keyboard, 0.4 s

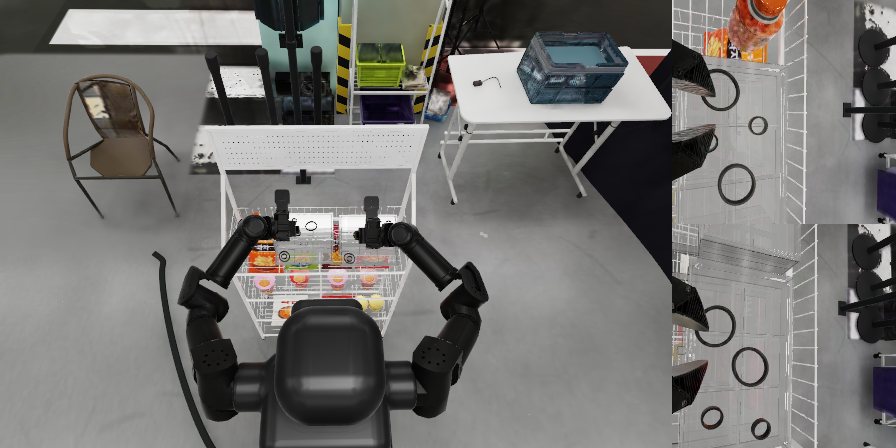R 134 1263 736, -2 87 49, 100 0 3, 27. L -158 1264 758, -1 88 48, 100 0 3, 26. Camera 1402, 1 85 53, 100 -2 0

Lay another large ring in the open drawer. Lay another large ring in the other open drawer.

R> a1 f13 w9 x8 L> a1 f13 w9 x7
